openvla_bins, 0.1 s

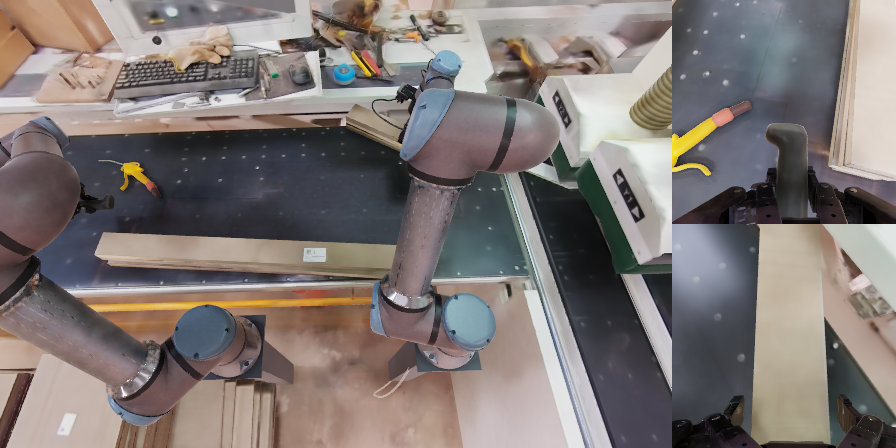R 242 -309 1191, -16 37 92, 52 -76 39, 87. L -711 -54 1010, 42 36 83, 17 87 -47, 31. Camera 975, -2 -47 -88

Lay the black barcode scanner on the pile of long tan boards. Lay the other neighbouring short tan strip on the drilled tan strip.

128 126 109 128 128 128 255 141 133 124 128 130 129 29
